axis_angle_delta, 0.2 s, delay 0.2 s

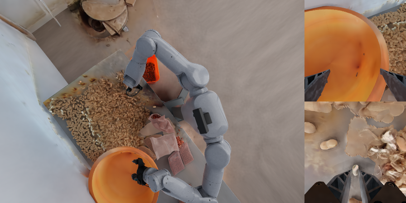R 322 -332 14, 0 0 -100, 61 -79 0, 9. L 461 200 307, 58 -6 -81, -12 -99 -1, 83. Camera 248 -114 1255, -1 -4 -100, -95 30 0

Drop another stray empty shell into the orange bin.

right position: -1.5 -2.4 4.6; rotation: -0.67 0.52 -0.53 1.1; gripper: 0.0
